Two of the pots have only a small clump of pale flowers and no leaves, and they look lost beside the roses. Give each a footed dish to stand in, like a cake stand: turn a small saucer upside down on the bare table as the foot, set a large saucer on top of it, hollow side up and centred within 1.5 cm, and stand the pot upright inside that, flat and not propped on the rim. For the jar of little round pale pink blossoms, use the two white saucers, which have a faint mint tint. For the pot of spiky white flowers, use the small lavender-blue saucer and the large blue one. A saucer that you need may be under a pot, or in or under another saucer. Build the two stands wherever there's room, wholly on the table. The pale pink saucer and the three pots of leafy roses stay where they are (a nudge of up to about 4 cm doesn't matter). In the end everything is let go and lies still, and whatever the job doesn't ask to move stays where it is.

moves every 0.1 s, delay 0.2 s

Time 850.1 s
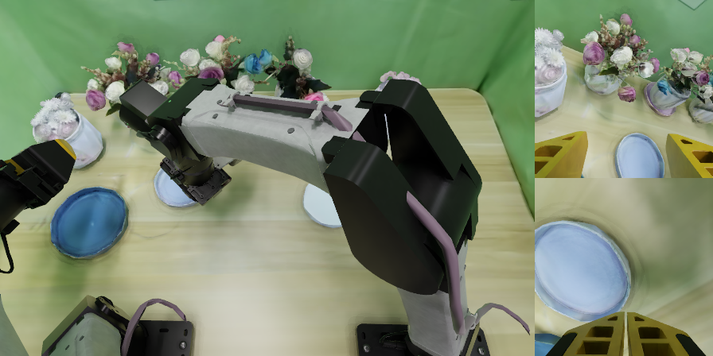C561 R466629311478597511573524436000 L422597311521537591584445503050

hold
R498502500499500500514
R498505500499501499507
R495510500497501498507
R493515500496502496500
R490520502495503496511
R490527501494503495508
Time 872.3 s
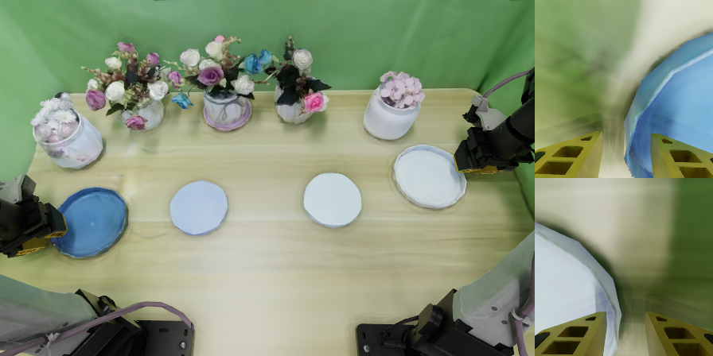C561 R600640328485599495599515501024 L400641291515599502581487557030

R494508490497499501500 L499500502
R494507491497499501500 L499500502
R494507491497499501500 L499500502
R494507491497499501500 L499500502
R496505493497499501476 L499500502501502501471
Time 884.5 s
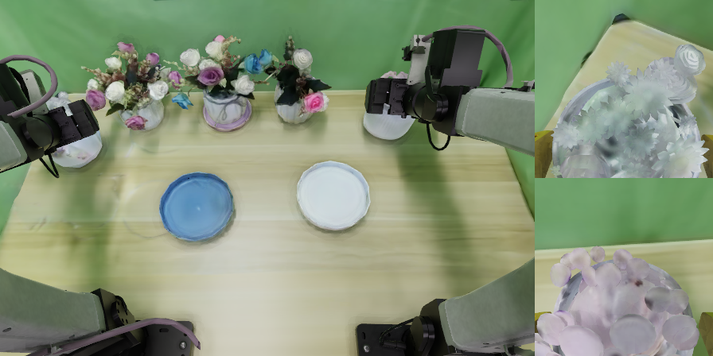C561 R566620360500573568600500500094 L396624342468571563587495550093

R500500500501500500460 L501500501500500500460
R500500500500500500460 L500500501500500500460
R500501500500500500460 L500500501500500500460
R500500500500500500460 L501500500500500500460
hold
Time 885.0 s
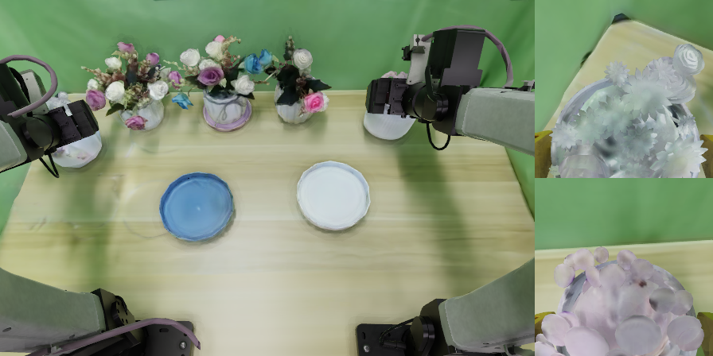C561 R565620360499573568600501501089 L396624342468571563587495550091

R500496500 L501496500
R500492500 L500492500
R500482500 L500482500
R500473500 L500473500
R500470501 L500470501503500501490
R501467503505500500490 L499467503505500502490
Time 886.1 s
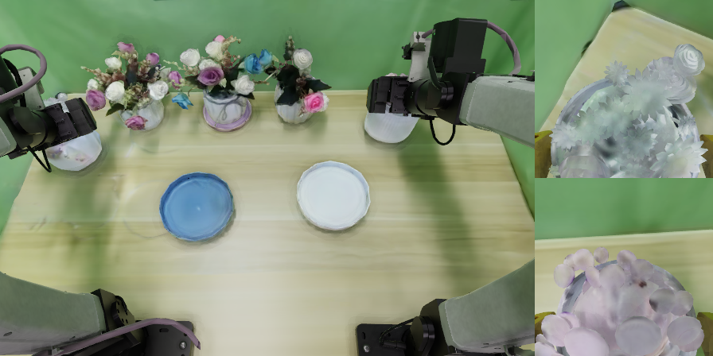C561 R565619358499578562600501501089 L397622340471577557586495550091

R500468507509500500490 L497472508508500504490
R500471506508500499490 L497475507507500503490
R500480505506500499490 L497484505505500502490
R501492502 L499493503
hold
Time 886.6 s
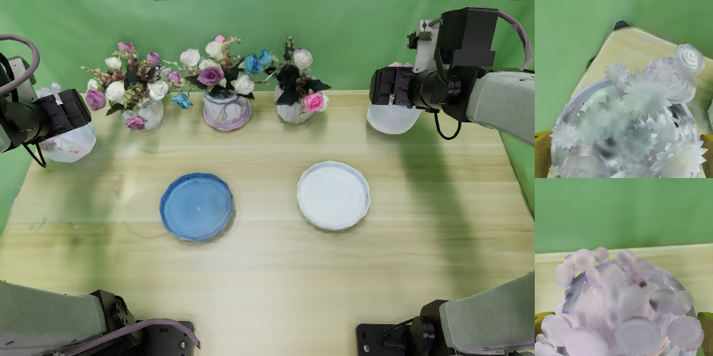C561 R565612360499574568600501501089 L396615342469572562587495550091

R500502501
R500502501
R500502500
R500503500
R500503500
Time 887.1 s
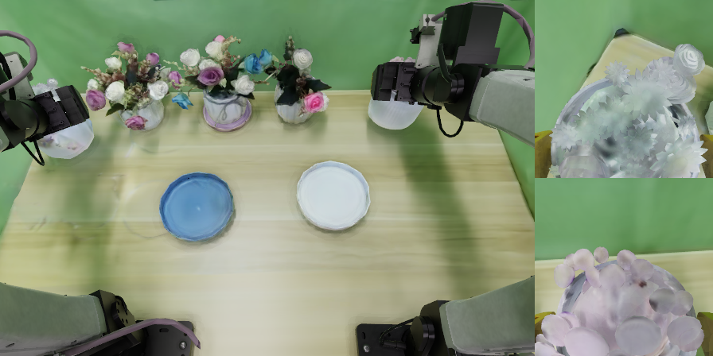C561 R565611360499573569600500501089 L396615342468571563587495550091

R500503500
R500503499
R500503499
R500503499
R492502490499497500490 L507500492500503500490
R485501480499495500490 L515500484500506500490
R474499463499491500490 L530499469500512500490
R463498449499487500490 L543504456498517500490
R457498443498484501490 L552510451496521499490
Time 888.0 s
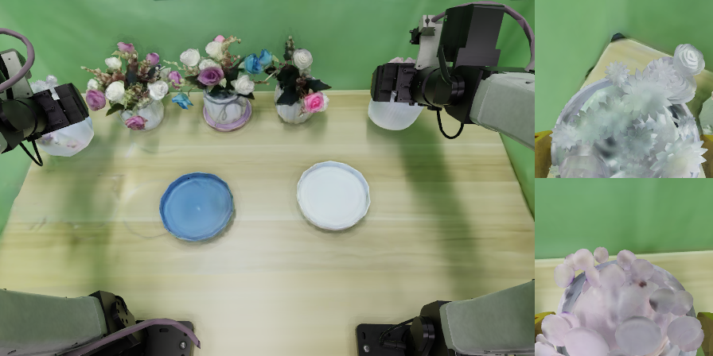C561 R563610357498572569600500503089 L399611340470568567589494546091

R456500442498483501490 L556512453495523499490
R457503443498483501490 L559513457495523499490
R457505443497483500490 L562512461496524500490
R459506443497484500490 L564513464496525499490
R460507443497484500490 L563514466496524499490
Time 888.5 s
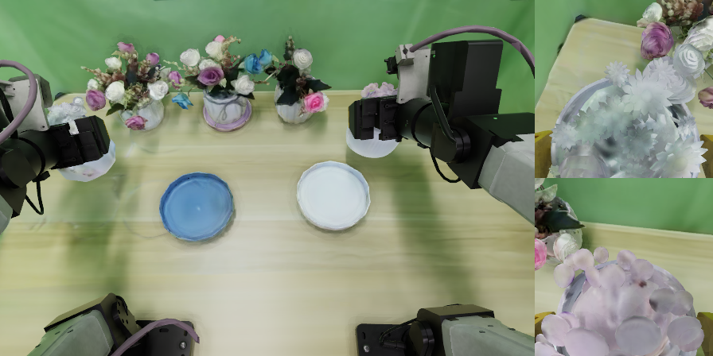C561 R547605335483571568597500524089 L419608322487568572597494523091

R465511449497487500490 L564515470495523499490
R471516455497489500490 L564516472495522499490
R485528472496495499490 L563517475494520500490
R497540484495500498490 L558519476493517500490
R504542492494503498490 L548523481493512501490
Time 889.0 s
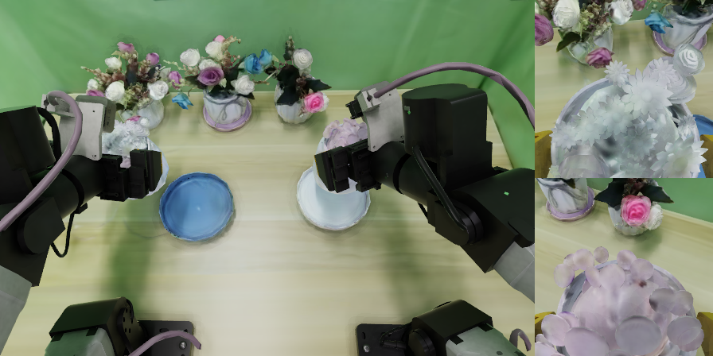C561 R531604317467570564589500546089 L446604312514566574599495486091

R504539493494502498490 L537528484492508502490
R503530494495502498490 L518539490492501503490
R503525494495501498490 L503546495493497503490
R503521494495501498490 L494548496493495504490
R502519494495501499490 L492545494493496504490
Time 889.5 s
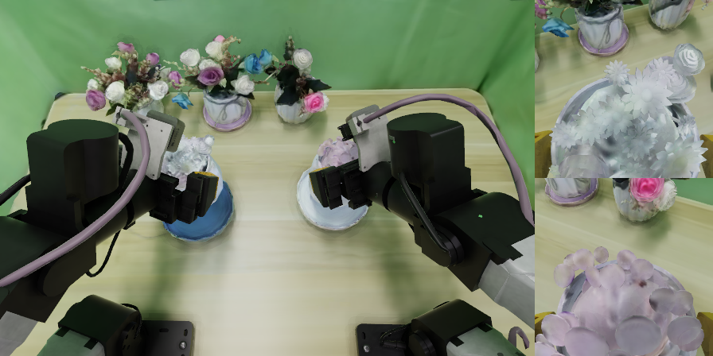C561 R531612317468570564590500545089 L464607308529565570595492468091

R502518494495501499490 L494536494494497504490
R503518494495501498490 L495529495494498504490
R503518493495501498490 L495524495495498504490
R503518494495501499490 L495523495495498503490
R502514495496501499514 L495523494494499503490
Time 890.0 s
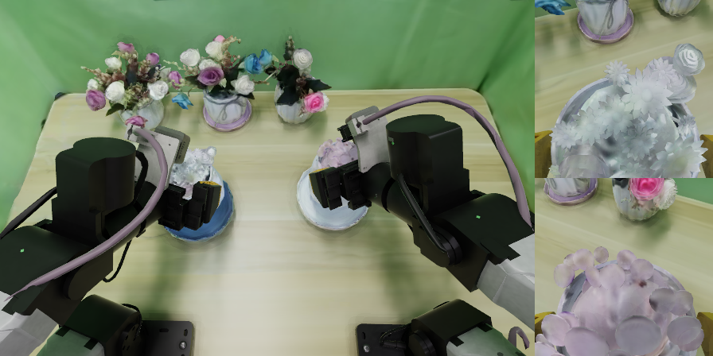C561 R532613317468570564590500545089 L463613308527566570595493470091

R501507497497501499506 L495523494494499503490
R501499498499501500505 L496522494494499503490
R501496497 L496522494494499504490
R501488495 L496517495495499503514
R502480495 L497510497497499502500
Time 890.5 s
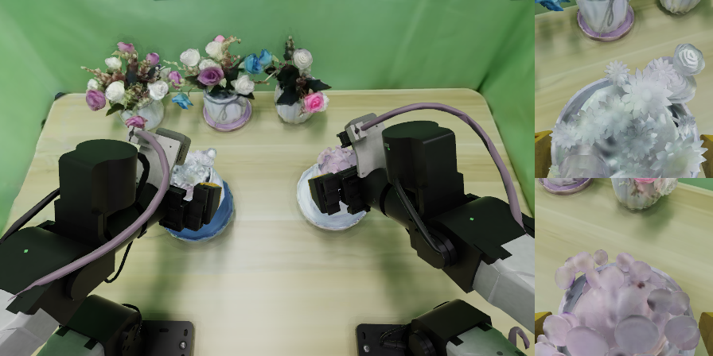C561 R532616315470573561590501543094 L463617307526569568595493471091

R503469491 L498501498
R505464486 L498497497
R508464480 L497489495
R509463478 L497481494
R507470482 L496470491
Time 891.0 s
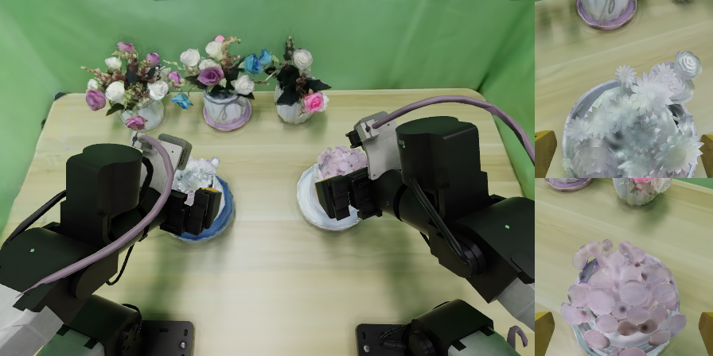C561 R535607309470574560590501543094 L462618306525571566596494471093

R505475487 L495464487
R503486493 L493463481
R501492496 L491463478
R501494498 L493469481
R501495498 L495474486
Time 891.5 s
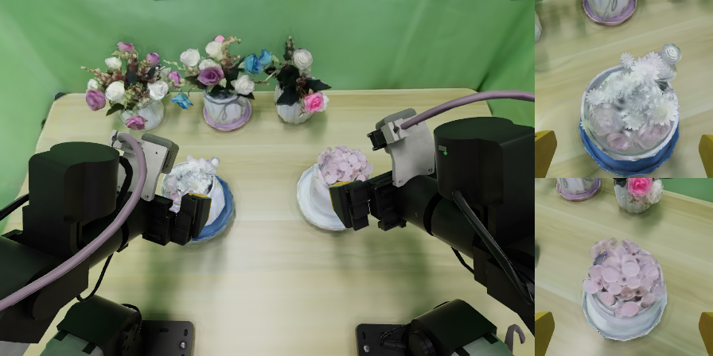C561 R537600304469572562590501543094 L459608298524572565596494472093

R500495498 L497484492
R500495498 L499490496
R500495499 L499494498
R500497499 L499494498
L500494498
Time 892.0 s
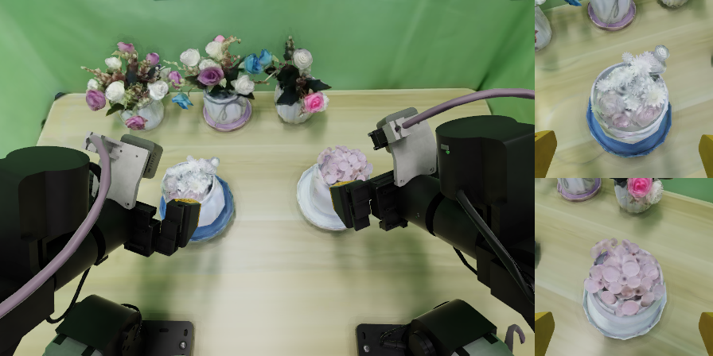C561 R537598304469572562590501543094 L458603295524570567596494472093

L500494498
L500495499
L500498499
hold
hold
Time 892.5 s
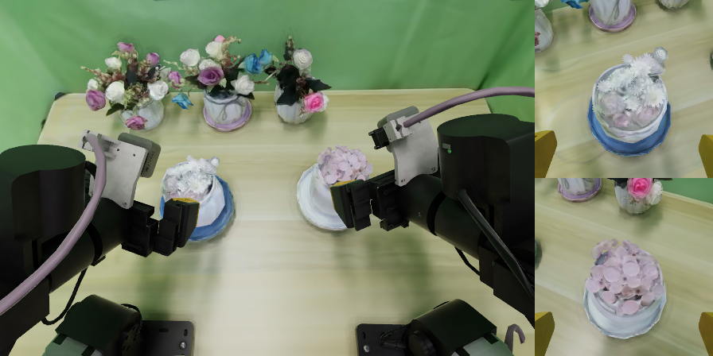C561 R537598304469572562590501543094 L458601295524570567596494472093

hold
hold
hold
hold
hold
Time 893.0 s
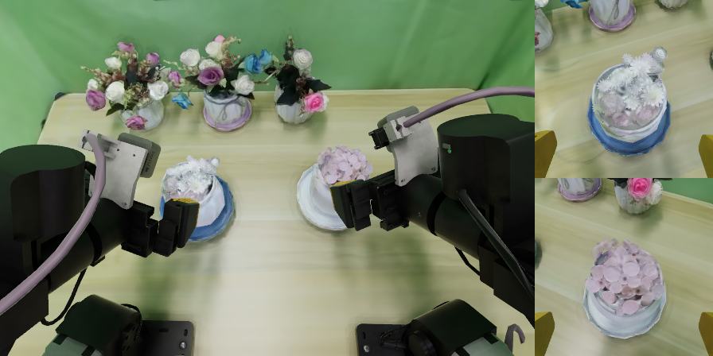C561 R537598304469572562590501543094 L458601295524570567596494472093

hold
hold
hold
hold
hold
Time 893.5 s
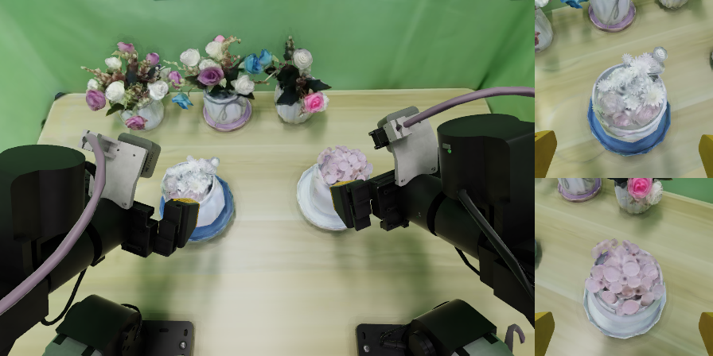C561 R537598304469572562590501543094 L458601295524570567596494472093

hold
hold
hold
hold
hold
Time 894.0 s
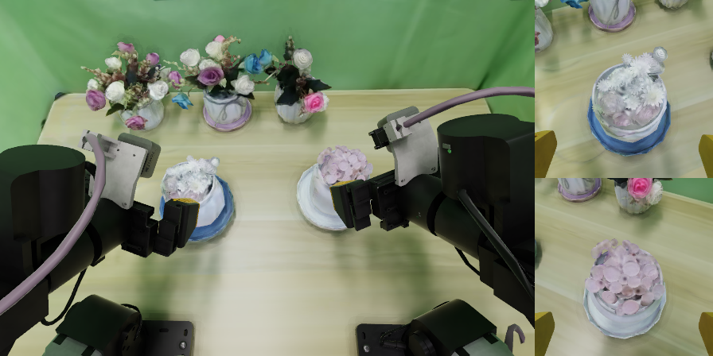C561 R537598304469572562590501543094 L458601295524570567596494472093

done
